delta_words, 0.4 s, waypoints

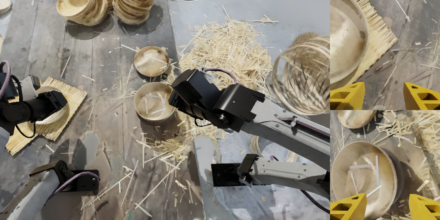R 73 525 248, -25 83 50, 88 41 -24, 42. L -347 568 250, 12 82 55, 84 -38 38, 39. Camera 698, 3 93 38, 100 -3 0

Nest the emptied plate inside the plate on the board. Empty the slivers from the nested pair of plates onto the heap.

R down 2 tipaway 0 open 1 L left 50 tipaway 1 cw 5 tipright 1 open 1
